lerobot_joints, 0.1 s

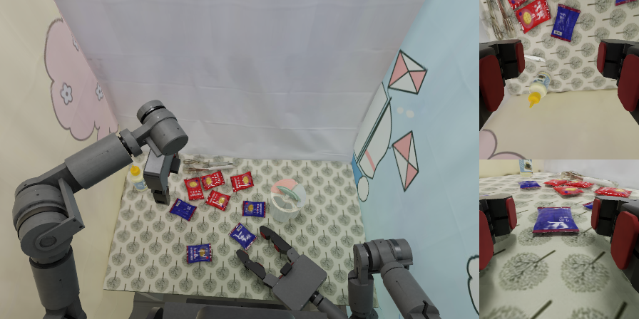R joints -40 93 79 88 -45 -112 -22, 359 -23 39, 64 74 -20, 76 -65 0, 106. L joints -59 96 -143 65 29 94 45, 485 280 267, 7 12 -99, -99 13 -6, 106. Camera 37 11 1261, 49 3 -87, 6 -100 0
{"right_j1.pos": -40.1, "right_j2.pos": 92.8, "right_j3.pos": 79.3, "right_j4.pos": 88.4, "right_j5.pos": -44.6, "right_j6.pos": -111.6, "right_j7.pos": -21.7, "right_grip.pos": 100, "left_j1.pos": -59.3, "left_j2.pos": 95.6, "left_j3.pos": -143.2, "left_j4.pos": 64.8, "left_j5.pos": 29.1, "left_j6.pos": 93.7, "left_j7.pos": 45.2, "left_grip.pos": 100}

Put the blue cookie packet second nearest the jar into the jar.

{"right_j1.pos": -40.1, "right_j2.pos": 92.8, "right_j3.pos": 79.4, "right_j4.pos": 88.1, "right_j5.pos": -44.5, "right_j6.pos": -111.4, "right_j7.pos": -21.6, "right_grip.pos": 84, "left_j1.pos": -59.3, "left_j2.pos": 95.6, "left_j3.pos": -143.2, "left_j4.pos": 64.8, "left_j5.pos": 29.1, "left_j6.pos": 93.7, "left_j7.pos": 45.2, "left_grip.pos": 100}
